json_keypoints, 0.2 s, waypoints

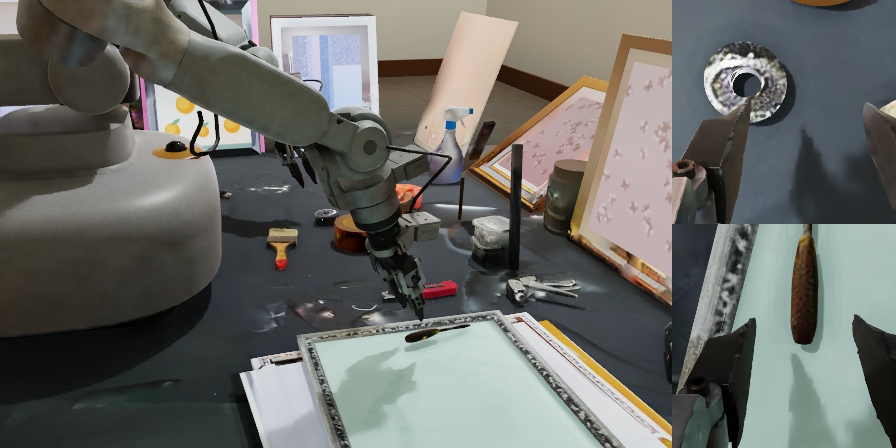R 448 -393 106, 35 11 -93, 28 -96 0, 41. L 392 226 110, 33 -38 -87, -70 -71 5, 49. Camera 158 -1218 600, 19 91 -38, 98 -20 0
{"right": {"points": [406.4, -406.1, 217.5, 439.4, -364.1, 105.8, 456.6, -422.5, 105.6]}, "left": {"points": [352.7, 271.8, 214.4, 367.8, 201.9, 112.2, 415.6, 250.7, 108.8]}}

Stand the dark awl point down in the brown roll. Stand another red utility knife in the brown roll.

{"right": {"points": [408.9, -405.8, 200.3, 441.3, -364.0, 88.4, 458.2, -422.2, 87.9]}, "left": {"points": [338.5, 287.8, 217.4, 344.4, 223.7, 109.6, 396.2, 276.3, 106.5]}}
